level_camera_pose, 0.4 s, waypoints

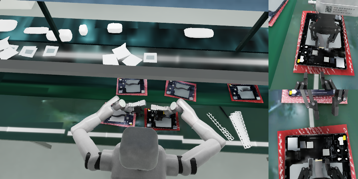R 203 1280 473, -48 88 5, 9 0 100, 30. L 88 1246 497, 72 70 6, 8 0 -100, 30. Camera 1317, 1 87 50, 100 -2 0
R551820368452588505509500600030 L522812374572570506508500400030

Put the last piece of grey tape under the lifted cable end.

R551818368452588505509500600031 L522812374572570506508500400031
